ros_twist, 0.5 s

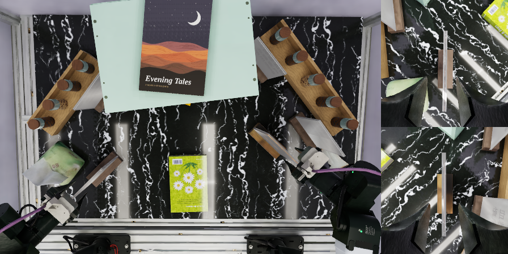R 361 -282 214, 52 56 -64, 73 -68 -1, 41. L 264 309 217, 55 -54 -64, -70 -71 -1, 42. Camera 516 4 1006, -10 -1 -100, 1 -100 1

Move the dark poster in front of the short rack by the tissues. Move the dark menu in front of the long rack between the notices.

right_twist: {linear: {x: -0.002, y: 0.025, z: -0.056}, angular: {x: 0.01, y: 0.09, z: 0.02}}
right_gripper: {position: 0.040}
left_twist: {linear: {x: -0.002, y: -0.028, z: -0.057}, angular: {x: -0.03, y: 0.09, z: -0.04}}
left_gripper: {position: 0.040}
